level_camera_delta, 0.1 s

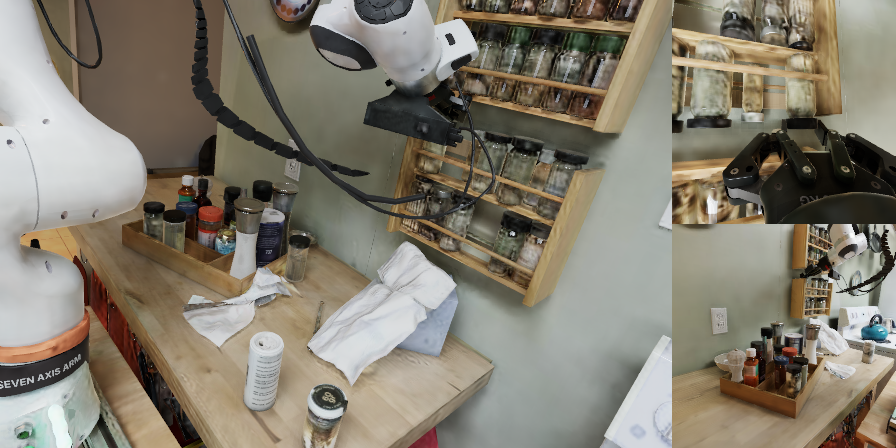R 219 82 823, 51 44 74, -82 0 57, 47. Camera 520, 7 37 92, 98 -18 0

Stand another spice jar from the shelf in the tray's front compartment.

R502495492505500493460
